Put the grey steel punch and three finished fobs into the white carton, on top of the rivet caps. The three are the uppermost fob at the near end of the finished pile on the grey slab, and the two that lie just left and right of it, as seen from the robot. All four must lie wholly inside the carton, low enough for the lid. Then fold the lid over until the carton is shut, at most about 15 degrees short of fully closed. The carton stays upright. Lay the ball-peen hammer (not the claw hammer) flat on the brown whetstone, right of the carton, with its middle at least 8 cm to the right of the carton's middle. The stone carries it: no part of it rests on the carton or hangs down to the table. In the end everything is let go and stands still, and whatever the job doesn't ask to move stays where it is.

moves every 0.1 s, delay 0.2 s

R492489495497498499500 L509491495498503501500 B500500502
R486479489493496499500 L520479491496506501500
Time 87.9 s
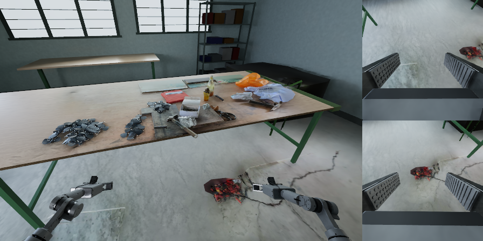C533 R610692387499569572600500502082e615636254 L393691384500568573600499501083e392636250 E500532

R480466487491495498500 L528469487494508502500e478495509
R475460483490494498500 L534462484493510503500e475494516
R472455484490493498500e510496531 L536460483494512503500
R473456484489493497500e510493540 L536460483494512503500
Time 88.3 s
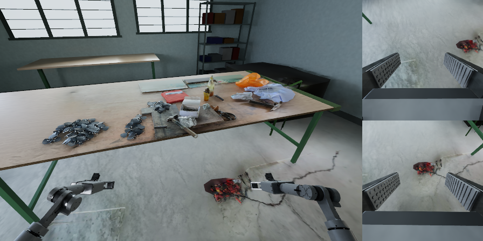C533 R600680380495578562600498510082e616635261 L403680378505576565599502490082e387634254 E500532

R474456485490492497500 L536459484493511503500
R472454486490492498500 L537460484493511502500e498491541
R475454485490492497500 L538458485494511502500e501489545
R484453483489492494500e562413588 L536459485493511503500
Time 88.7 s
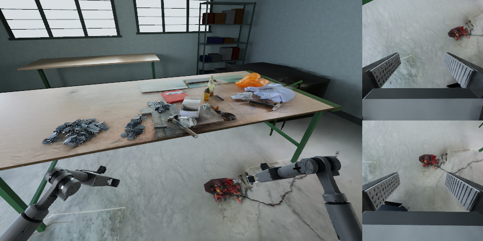C533 R586661372489587548598501519082e626625282 L418664370512584554596504472082e385631268 E500532

R485452487490491493500 L537459485493511502500
R472453488490492497500 L537458486494511502500
R471454487490493498500 L537459485494511502500
R470454486490493499500 L538459485494511502500
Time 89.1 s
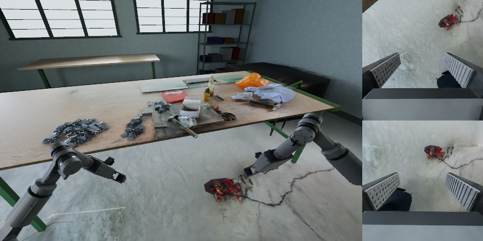C533 R578642363493595530595497531082e642600312 L432648362515591540590504457082e390625287 E500532

R480471492494495500500 L528470491496508501500
R491487498 L517483496498504500500
R496494497498499499500 L512489496499503500500e503490513
R496495497e499490507 L511490496499503500500e501490512
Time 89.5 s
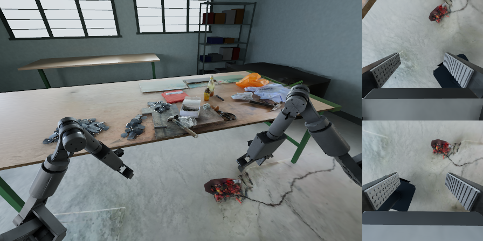C533 R570629359493598521593499537082e631592325 L442636358516594531585503447082e399617302 E500532

R496495499499499500500e501490506 L509492496499502501500
R498495499 L509492496499502500500
R497495498498499500500 L509493496499502500500
R497497498 L508494497499502500500
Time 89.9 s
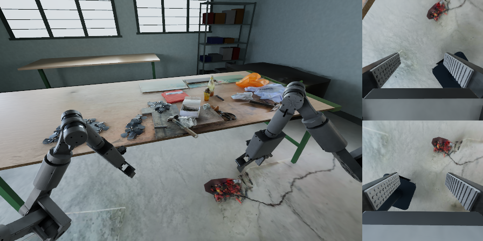C533 R568627358493598519592499539082e630589327 L446632356517595528582502443082e401614306 E500532

R498497499 L508494497e499493507
R498497499499499500500 L507494497499501500500e497493507
R499499499 L505496498499502500500
Re504494501 L506496498
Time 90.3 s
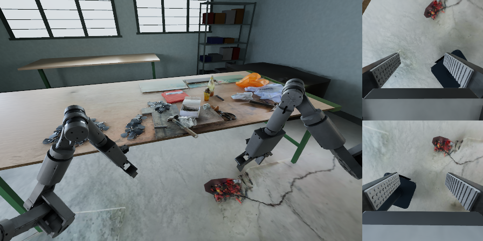C533 R567625357493598517592500539082e629588328 L448630355517595525581501441082e403611309 E500532

Re505494502 L506496497
L506497498500501500500
L505498498
L505497498499501500500e497495505
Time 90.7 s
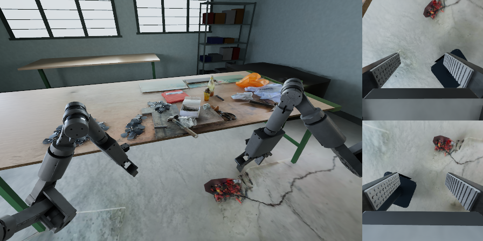C533 R567626357493598516592500540082e630587328 L449628354517596524580501441082e403609311 E500532

L505497498e496494506
L504497498500501500500
Re504494502 L504498498
Re505493502 L505497498500501500500
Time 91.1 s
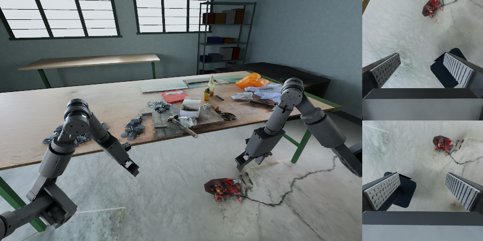C533 R567626357493598516592500540082e630586328 L451627354517596523580500439082e403608313 E500532

L505497498
L505497498500501499500
L505498497
L505498498499501500500e497495504
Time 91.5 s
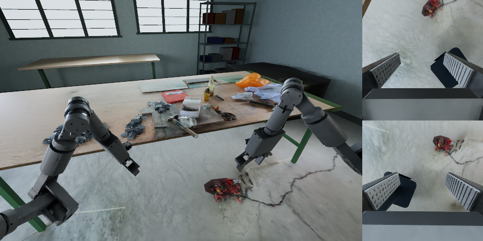C533 R567626357493598516592500540082e631585329 L451626353517596522579500439082e404606314 E500532

L504499499e496496504
hold
L502500499
L502500499
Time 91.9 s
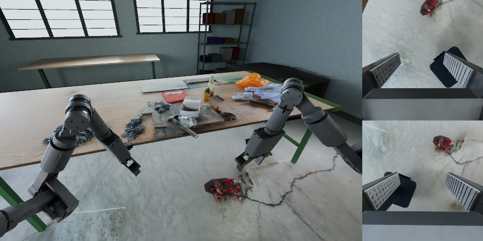C533 R567626357493598516592500540082e631585329 L452625353517596521578500438082e403605316 E500532

L502501499
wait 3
B505500500
B510499500
B515499500
B518499500
B518499500
B518499500
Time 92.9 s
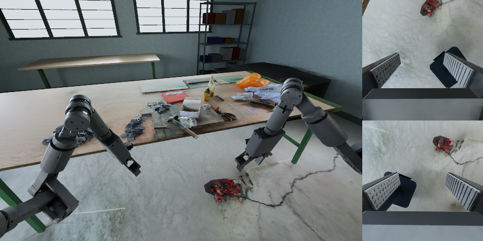C532 R565623360493598516592500538082e628582330 L450623358517596521577500436082e400603321 E500532

B518499500
B518499500
B518498500
B518498500
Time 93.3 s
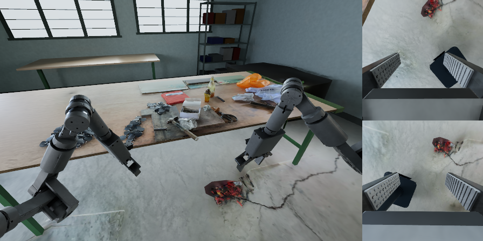C532 R567622364493598516592500538082e631581335 L453622362517596521577500436082e403601326 E500532

B519498500
B519498500
B519499500
B518499500
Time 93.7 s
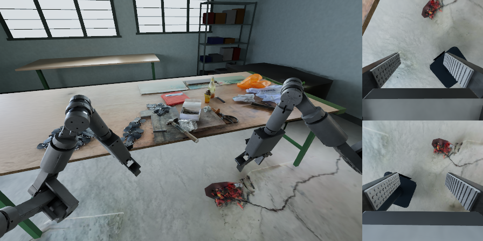C533 R567625358493598516592500538082e630585329 L452625356517596521577500436082e402605319 E500532

B518499500
B518498500
B518498500
B518498500
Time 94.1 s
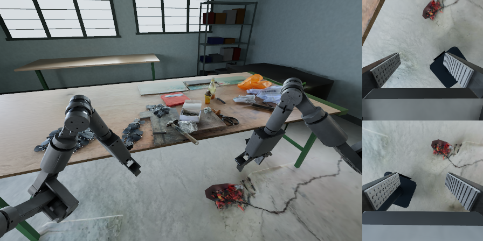C532 R565626360493598516592500539082e628585331 L450626357517596521577500437082e400606320 E500532

B518498500
B519499500
B519499500
B519499500
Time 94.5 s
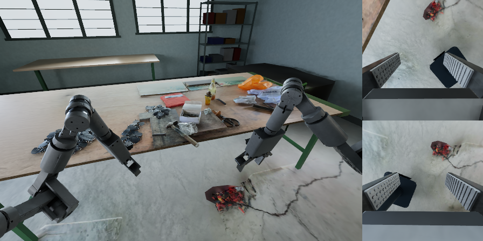C532 R565624359493598516592500539082e628584330 L450624357517596521577500437082e400604320 E500532

B518498500
B518498500
B518498500
B518498500
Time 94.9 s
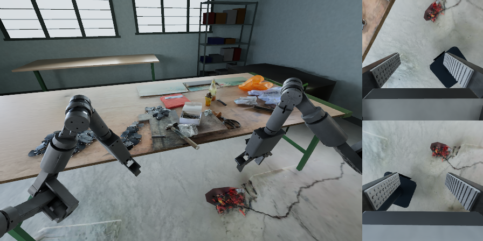C533 R566630358493598516593500537082e629590328 L451630357518596520576500435082e401610321 E500532

B518499500
B518499500
B519499500
B519498500
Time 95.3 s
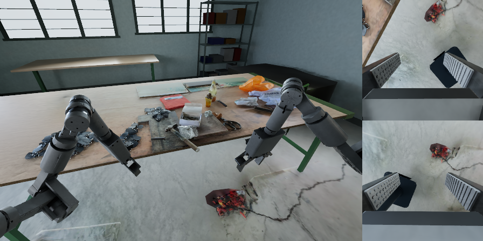C532 R564627364493598516592500538082e628586335 L450627362517596521577500436082e400607326 E500532

B519498500
B518498500
B518498500
B518499500
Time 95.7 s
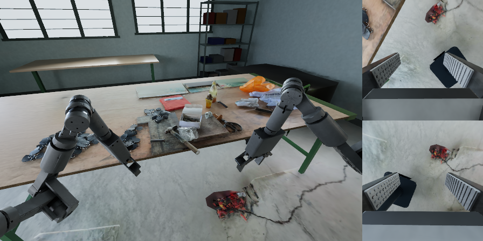C532 R569622362493598516593500538082e632581332 L454622361518596520577500436082e404601325 E500532

B518499500
B518499500
B518498500
B519498500
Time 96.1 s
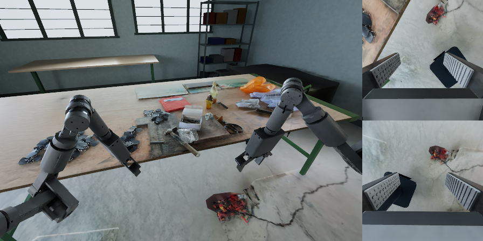C533 R565628357494598516593500537082e628587327 L450628357518596520576500435082e400608321 E500532

B519498500
B519498500
B518499500
B518499500
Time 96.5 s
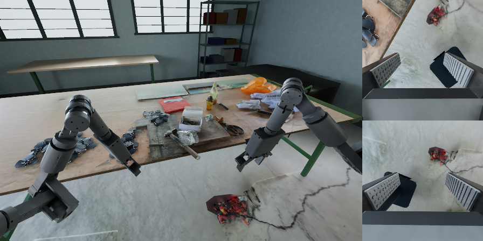C532 R565625357493598516592500538082e628585328 L450625356517596521577500436082e400605319 E500532

B518499500
B518498500
B518498500
B518498500
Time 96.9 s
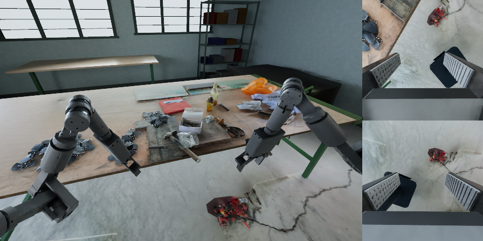C532 R566626360493598516593500538082e629586330 L451626358517596520577500436082e401606322 E500532

B518498500
B519499500
B519499500
B519499500
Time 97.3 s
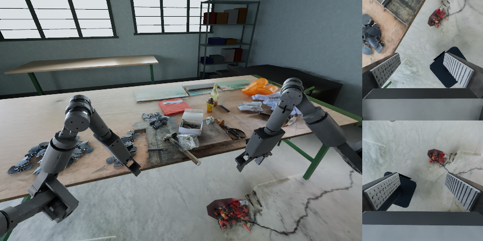C532 R566622358493598516592500538082e630582329 L452622357517596521577500436082e402602320 E500532

B518498500
B518498500
B518498500
B518498500
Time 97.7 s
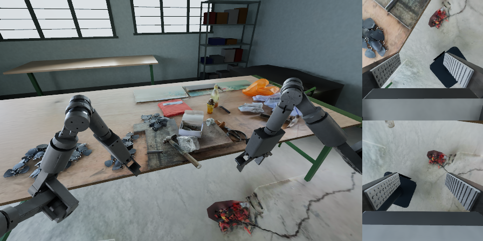C532 R566629364493598516592500539082e629588335 L451628361517596521578500437082e402608324 E500532

B519499500
B518499500
B519499500
B518498500
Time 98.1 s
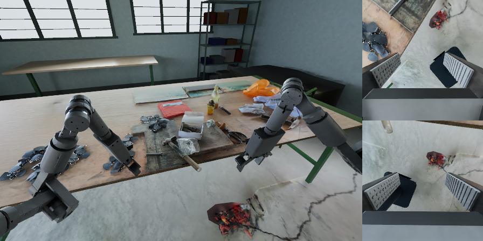C532 R566626359493598516592500539082e629585330 L451626357517596521577500437082e402605320 E500532

B518498500
B518498500
B518499500
B519499500
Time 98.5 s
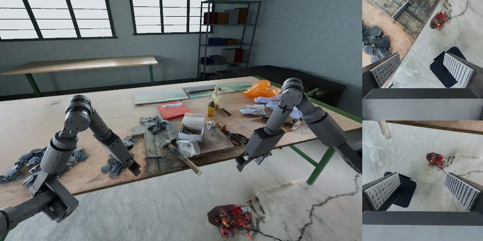C532 R567626359493598516593500538082e630585329 L452626357517596520577500436082e402606321 E500532

B519499500
B519498500
B518498500
B518498500
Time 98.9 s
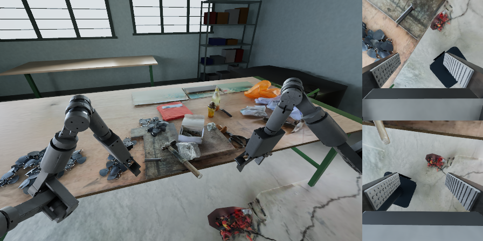C532 R566625359493598516593500538082e629584329 L451625357517596520577500436082e402605321 E500532

B518498500
B518499500
B518499500
B518499500
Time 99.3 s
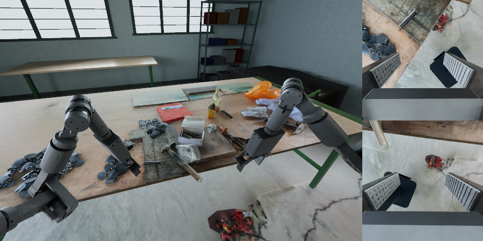C531 R568622358493598516592500539082e631581329 L453622354517596521578500437082e403602317 E500532

B519498500
B519498500
B519498500
B518498500
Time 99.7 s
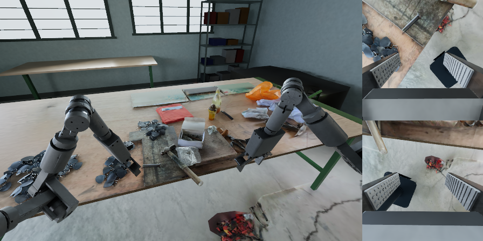C532 R565623357493598516593500538082e628582328 L451623356517596521577500436082e401602319 E500532

B518499500
B518499500
B518499500
B518498500
